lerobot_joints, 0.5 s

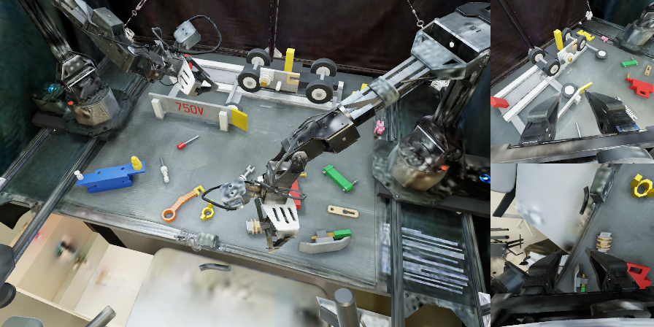R joints 35 11 17 20 43 1, -304 -138 90, -38 11 -92, 86 41 -31, 49. L joints -17 -11 41 68 51 -104, 49 96 181, 57 -59 -57, -72 -70 0, 46. Camera -563 -161 708, 57 15 -81, 25 -97 -1
{"right_j1.pos": 35.2, "right_j2.pos": 10.6, "right_j3.pos": 17.2, "right_j4.pos": 19.7, "right_j5.pos": 43.5, "right_j6.pos": 0.8, "right_grip.pos": 82, "left_j1.pos": -16.6, "left_j2.pos": -11.2, "left_j3.pos": 41.4, "left_j4.pos": 67.9, "left_j5.pos": 50.7, "left_j6.pos": -103.6, "left_grip.pos": 77}

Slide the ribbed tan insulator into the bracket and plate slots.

{"right_j1.pos": 36.4, "right_j2.pos": 11.1, "right_j3.pos": 19.9, "right_j4.pos": -6.4, "right_j5.pos": 43.4, "right_j6.pos": 19.8, "right_grip.pos": 82, "left_j1.pos": -16.6, "left_j2.pos": -11.2, "left_j3.pos": 41.4, "left_j4.pos": 67.9, "left_j5.pos": 50.7, "left_j6.pos": -103.6, "left_grip.pos": 76}
